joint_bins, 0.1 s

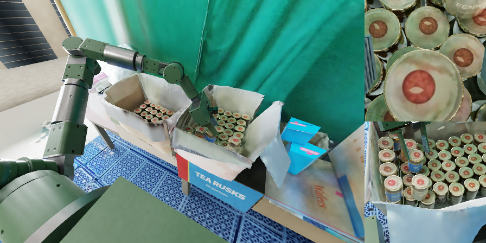R joints 45 40 -12 -99 145 56 -26, 478 -191 485, 23 80 -55, 96 -28 0, 86. L joints -33 61 23 -109 -125 43 7, 538 94 210, 8 -56 -82, -96 -26 9, 58. Torso joints 566. Base. Head 29 40. Camera 131 30 583, 67 37 -65, 46 -89 -3

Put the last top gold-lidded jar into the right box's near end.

128 128 128 128 128 128 128 255 125 123 124 130 122 137 132 169 128 128 128 128 128 128
